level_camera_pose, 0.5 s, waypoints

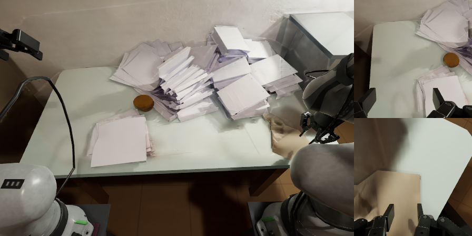R 518 645 413, 0 100 0, 47 0 -88, 40. L -411 304 452, 1 87 50, 100 -1 -1, 88. Camera 709, 0 78 62, 100 0 0
R629661353500600500547500412040 L397576363501587550600499499088

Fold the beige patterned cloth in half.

R634673350500600499549500413040
